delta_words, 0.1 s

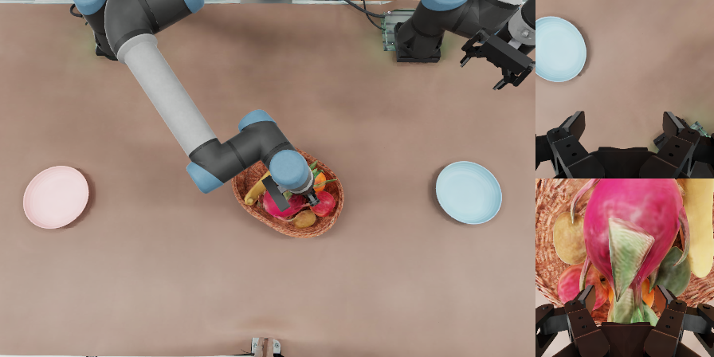R 98 967 265, 22 97 13, -52 0 86, 66. L 502 745 481, -2 100 0, -74 -1 67, 85. Camera 1084, -1 96 29, 100 1 0

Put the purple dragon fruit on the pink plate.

R right 1 down 4 away 1 L right 0
